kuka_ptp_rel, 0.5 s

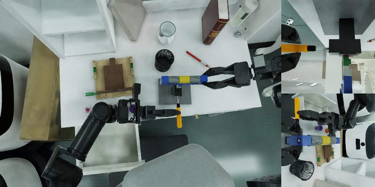R joints -1 -57 0 -104 -28 11 78, 390 -233 223, 8 86 -50, 100 -9 0, 24. L joints -18 22 -38 -84 102 61 0, 281 -134 89, -8 -96 -26, -2 -26 97, 20. Camera 201 41 1003, 20 -2 -98, -10 -99 0

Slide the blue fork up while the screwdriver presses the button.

R: PTP_REL {A1 0.00, A2 0.00, A3 0.00, A4 0.03, A5 -0.01, A6 -0.11, A7 0.04}
R: GRIP(0.0)
L: PTP_REL {A1 1.64, A2 0.68, A3 0.19, A4 -2.05, A5 0.20, A6 -0.56, A7 0.67}
L: GRIP(0.0)
